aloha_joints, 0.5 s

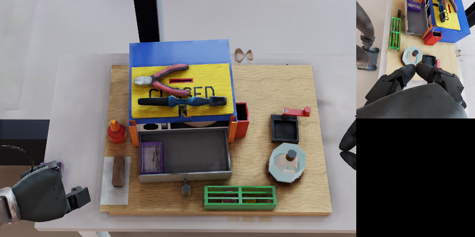R joints -1 -77 6 -5 22 5 3, 304 -245 189, 23 63 -74, 95 2 31, 0, tips -10 74 122, -9 82 120, -47 34 57. L joints -38 82 -79 13 69 -10 60, 258 242 57, 29 2 -96, 8 -100 0, 45, tips 28 50 121, 31 103 127, 51 33 44. Camera 3 2 892, 45 3 -89, 4 -100 -1
[-0.665, 1.439, -1.374, 0.219, 1.206, -0.176, 1.046, 0.47, 0.028, 0.050, 0.121, 0.031, 0.103, 0.127, 0.051, 0.033, 0.044, -0.024, -1.347, 0.099, -0.086, 0.389, 0.092, 0.059, 0.00, -0.010, 0.074, 0.122, -0.009, 0.082, 0.120, -0.047, 0.034, 0.057]

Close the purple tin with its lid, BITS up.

[-0.639, 1.419, -1.390, 0.365, 1.227, -0.168, 1.168, 0.56, 0.028, 0.050, 0.121, 0.031, 0.103, 0.127, 0.051, 0.033, 0.044, -0.024, -1.347, 0.099, -0.086, 0.389, 0.092, 0.059, 0.00, -0.009, 0.075, 0.122, -0.009, 0.082, 0.120, -0.047, 0.034, 0.057]
